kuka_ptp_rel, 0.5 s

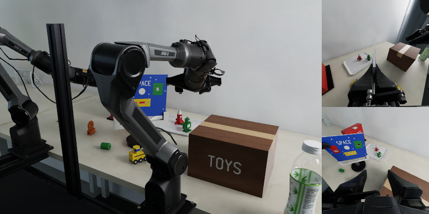R joints -13 56 -41 50 51 -69, 265 -226 268, 67 46 -58, 56 -83 -1, 60. L joints -51 68 -26 -32 -23 24, 249 53 254, 75 -61 -25, -63 -78 0, 5. Camera -507 -614 491, 79 52 -31, 55 -84 0

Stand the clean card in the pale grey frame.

L: PTP_REL {A1 -0.07, A2 2.20, A3 2.88, A4 4.45, A5 -4.80, A6 -5.27}
L: GRIP(0.0)
